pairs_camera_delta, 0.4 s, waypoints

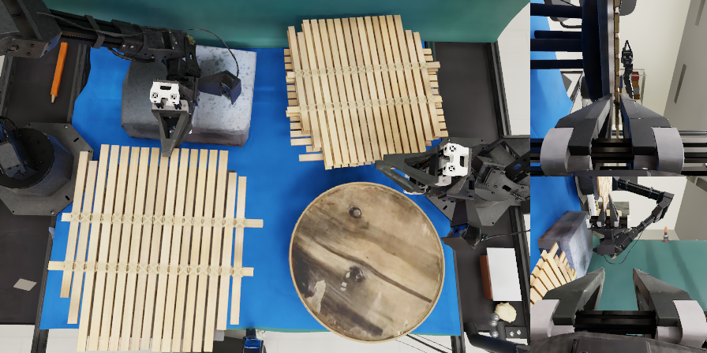R 199 -21 575, -99 -16 2, 2 -24 -97, 28. L -168 -45 615, -3 97 -24, 6 -23 -97, 6. Camera 791, 5 -23 -97

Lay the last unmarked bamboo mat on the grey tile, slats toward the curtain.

R: position x=+64 y=+31 z=+25 rotation rx=-1.5 ry=+4.1 rz=+13.0 grip=-1 | L: position x=+0 y=-2 z=+1 rotation rx=+1.1 ry=+0.4 rz=-0.7 grip=+18
